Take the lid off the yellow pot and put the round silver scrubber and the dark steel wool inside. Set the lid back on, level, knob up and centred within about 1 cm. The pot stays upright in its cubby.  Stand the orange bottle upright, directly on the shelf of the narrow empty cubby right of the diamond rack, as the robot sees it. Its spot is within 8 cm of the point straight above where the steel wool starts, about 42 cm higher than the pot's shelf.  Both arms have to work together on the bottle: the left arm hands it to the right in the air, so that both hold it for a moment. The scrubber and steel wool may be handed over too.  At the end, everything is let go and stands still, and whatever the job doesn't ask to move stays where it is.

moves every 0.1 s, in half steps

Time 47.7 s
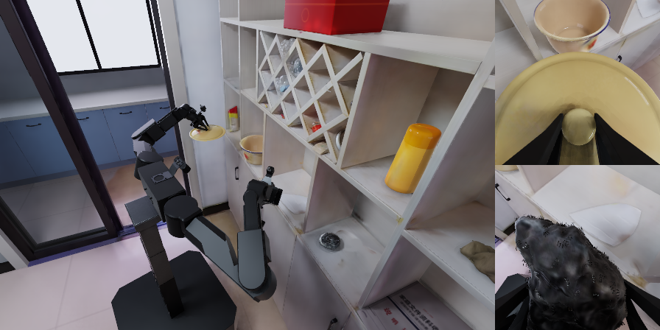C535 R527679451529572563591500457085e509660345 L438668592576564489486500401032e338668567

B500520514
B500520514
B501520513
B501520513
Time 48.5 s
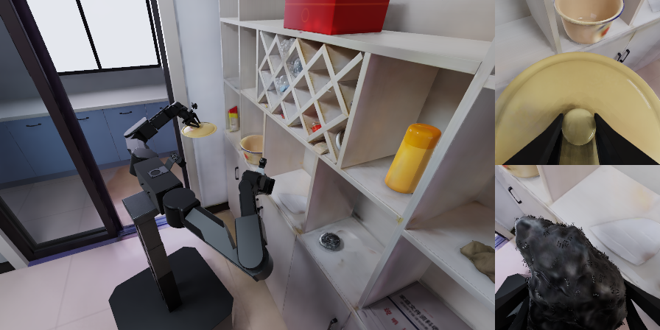C535 R519679468525572564593500463085e508660361 L422668603576564494492500400032e324668572

B500521514
B501520514
B501520513
B501520514
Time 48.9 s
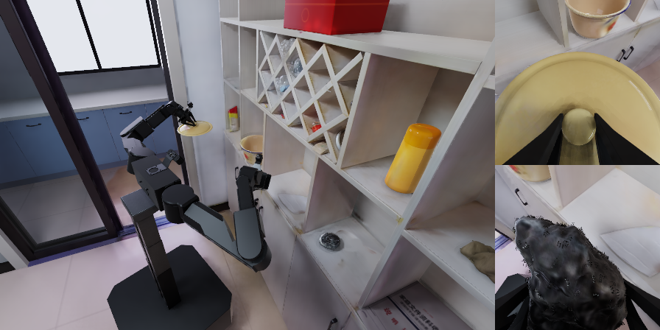C535 R515679475524572565594500466085e507660369 L414668608576564496495500400032e317668574

B501520514
B500521514
B500521514
B500521513
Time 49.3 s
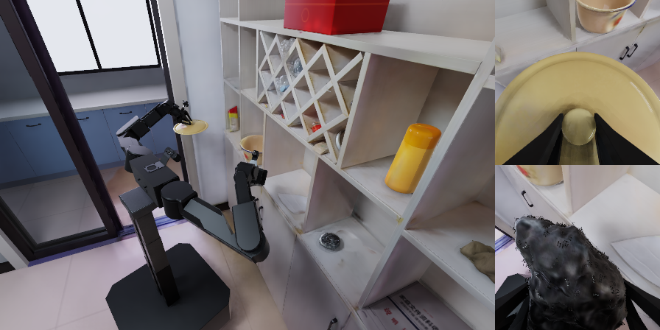C535 R511679483522572566595500468085e506660376 L406668613577564498498500400032e310668576

B501521513
B501521513
B501521514
B501521514
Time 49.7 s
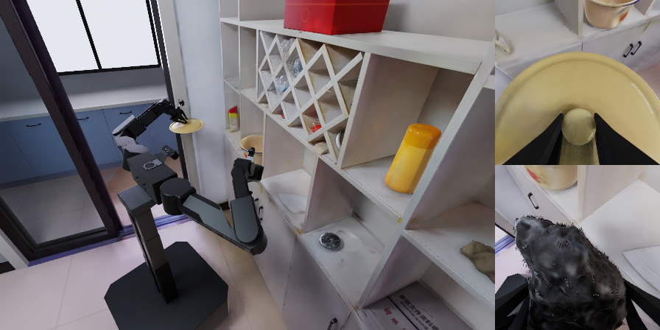C535 R507679490520572566596500471085e505660383 L399668617577564500500500400032e304668578

B500520514
B500515510
B500510506
B500506503
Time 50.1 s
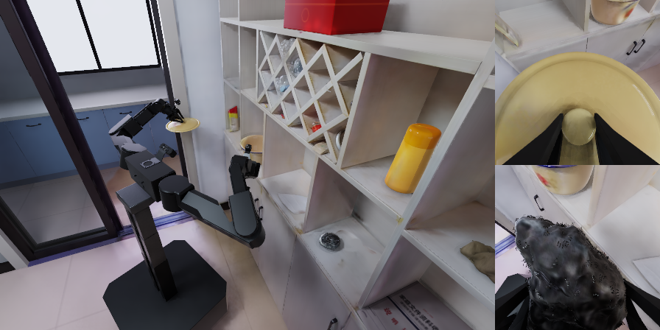C535 R503679496518572567596500473085e504660389 L392668620577564502503500400032e298668579

hold
hold
hold
hold
R496498522
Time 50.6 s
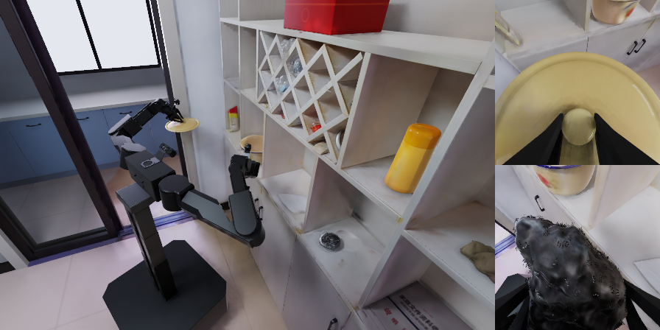C535 R503679497518572566596501473085e505660392 L391668621577564502503500400032e298668579

R492492545
R481484588500494497490
R483482611
R478484629
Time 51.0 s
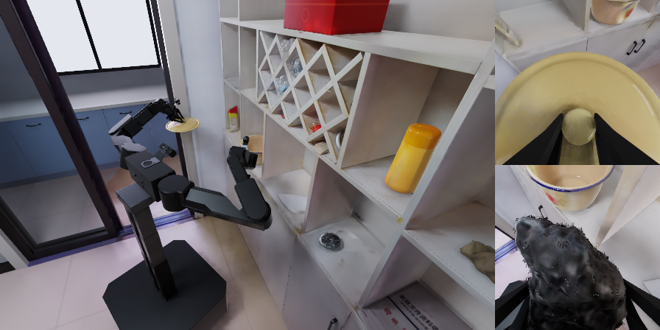C535 R500675513519572567596500473085e513659411 L392668621577564502503500400032e298668579

R481484632496496501490
R484480632
R488480634
R495486633496500501490
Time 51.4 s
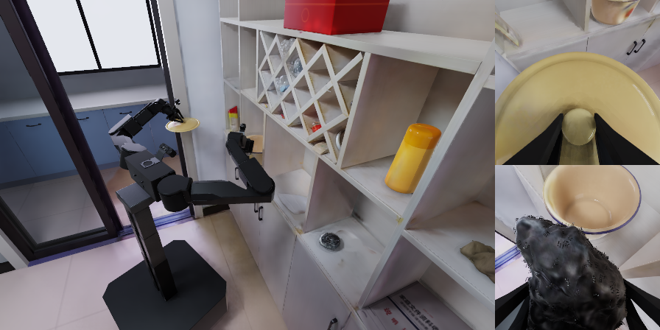C535 R495670539516573567597500477085e517654440 L392668621577564502503500400032e298668579

R502490635
R535500632491514505490
R555512627484526506490
R581524611481534506490e462466609
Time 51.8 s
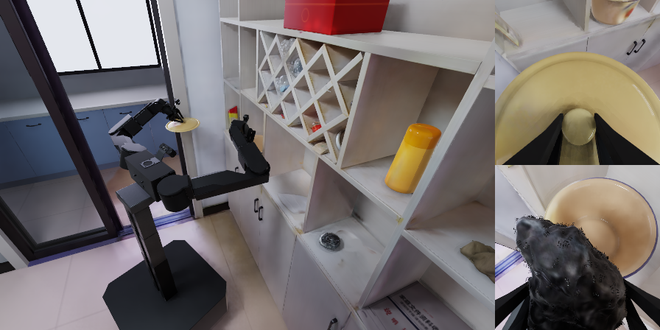C535 R499670564519578560595501469085e513649464 L392668621577564502503500400032e298668579

R591530598481536506490
R591530574484534506490
R578528561486530505490
R556522540489522502490
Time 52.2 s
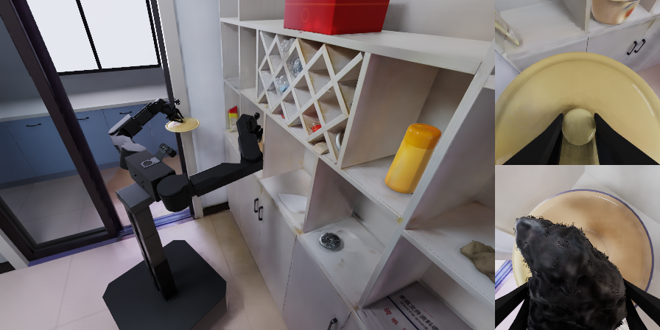C535 R512675579524584548588502452085e506646480 L392668621577564502503500400032e298668579

R544514530493516501490
R526508514496508498490e484484518
R517504504499506499490e490484507
R509502498
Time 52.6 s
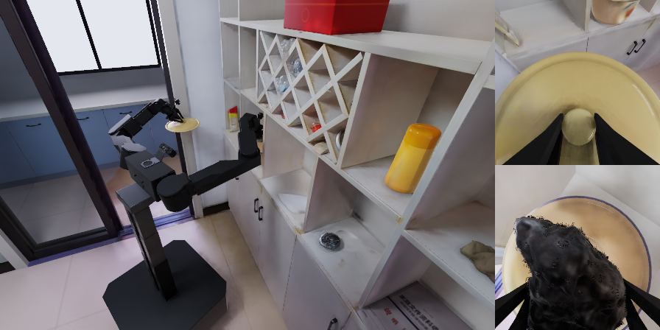C535 R515676582526585545586502448085e503644484 L392668621577564502503500400032e298668579

R507502499
R506506497
R506506497
R504504499
